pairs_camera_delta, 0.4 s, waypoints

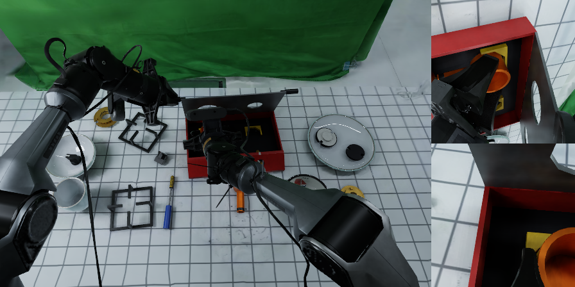R -18 -29 749, -13 -29 95, 98 -15 9, 48. L -105 -104 652, 47 10 87, -8 -98 16, 12. Camera 676, 0 -49 -87

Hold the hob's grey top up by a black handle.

R: position x=+0 y=-1 z=+3 rotation rx=+0.1 ry=-0.2 rz=+0.0 grip=-43 | L: position x=+0 y=+0 z=+0 rotation rx=+0.0 ry=+0.0 rz=+0.0 grip=-12
